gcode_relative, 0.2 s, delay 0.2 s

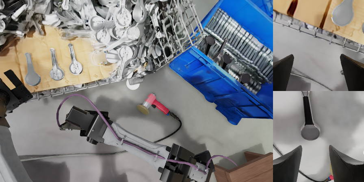R 312 125 108, 8 11 -99, 94 -34 4, 49. L 473 385 250, 48 17 -86, 33 -94 -1, 87. Camera 315 114 873, 12 -23 -97, -28 -94 19

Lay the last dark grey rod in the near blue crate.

T1 G91 G1 X-0.7 Y4.1 Z-4.1 A0.2 B0.5 C0.6 S49.2
T2 G91 G1 X0.0 Y0.0 Z0.0 A0.0 B0.0 C0.0 S87.0
